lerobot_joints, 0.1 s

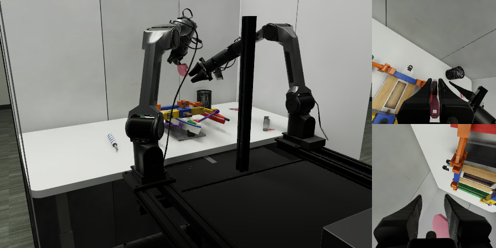R joints 5 110 -81 66 43 51, 475 -129 218, 49 68 -54, -84 20 -50, 35. L joints -46 115 -113 34 52 -89, 446 -30 302, 74 -18 -64, 27 -80 54, 8. Camera -816 626 453, 84 -46 -29, -49 -87 -1
{"right_j1.pos": 5.5, "right_j2.pos": 110.3, "right_j3.pos": -80.6, "right_j4.pos": 66.1, "right_j5.pos": 43.2, "right_j6.pos": 51.1, "right_grip.pos": 35, "left_j1.pos": -45.7, "left_j2.pos": 114.6, "left_j3.pos": -113.1, "left_j4.pos": 34.3, "left_j5.pos": 52.1, "left_j6.pos": -88.6, "left_grip.pos": 8}

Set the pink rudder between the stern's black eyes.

{"right_j1.pos": 2.7, "right_j2.pos": 117.6, "right_j3.pos": -85.7, "right_j4.pos": 67.9, "right_j5.pos": 40.6, "right_j6.pos": 67.9, "right_grip.pos": 35, "left_j1.pos": -43.2, "left_j2.pos": 125.9, "left_j3.pos": -132.1, "left_j4.pos": 33.0, "left_j5.pos": 47.5, "left_j6.pos": -75.2, "left_grip.pos": 0}
